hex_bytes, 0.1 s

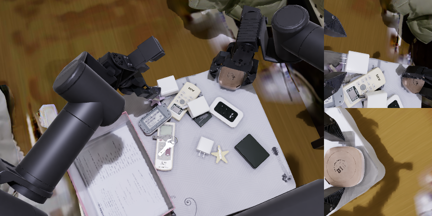R 212 889 371, -2 100 -7, 96 0 -27, 83. L -31 825 342, 41 86 28, 48 6 -88, 67. Camera 905, 0 95 30, 100 0 0

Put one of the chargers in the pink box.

7FA7FB7D88008008003A981382B8527B07C6833613
